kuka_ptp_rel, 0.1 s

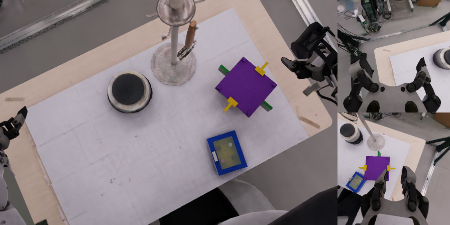R joints -111 -68 124 -114 -52 -39 49, 348 -392 225, 71 28 -64, 36 -93 0, 37. L joints 72 -73 -96 -79 71 -25 -35, 561 336 200, 80 -23 -56, -26 -97 2, 121. Camera 230 20 1024, 16 -8 -98, -46 -89 0

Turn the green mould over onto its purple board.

R: PTP_REL {A1 -2.10, A2 -1.46, A3 -0.22, A4 -0.86, A5 -2.18, A6 -0.11, A7 -1.63}
R: GRIP(36.1)
